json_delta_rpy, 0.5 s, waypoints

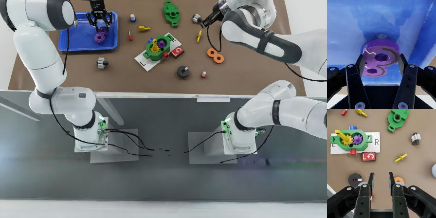R 366 -178 263, 31 29 -91, 66 -75 -1, 30. L 506 359 35, -51 -2 -86, 5 -100 0, 58. Camera -281 14 1001, 31 -1 -95, 1 -100 1

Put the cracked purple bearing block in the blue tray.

{"right": {"rotation": {"roll": 0.3, "pitch": -0.1, "yaw": 0.2}, "grip": 0.34}, "left": {"position": {"x": -0.7, "y": 2.7, "z": -15.7}, "rotation": {"roll": -0.1, "pitch": -0.7, "yaw": 0.4}, "grip": 0.20}}
